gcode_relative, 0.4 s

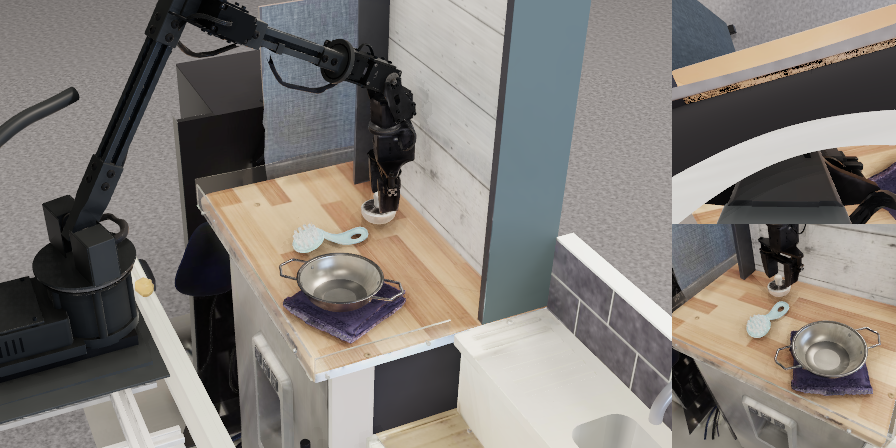R 392 91 43, 3 0 -100, -26 -97 -1, 44. Camera -119 -914 716, 34 77 -54, 91 -40 0

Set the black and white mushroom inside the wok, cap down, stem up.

G91 G1 X0.4 Y0.4 Z2.7 A0.3 B-0.4 C0.1 S0.0
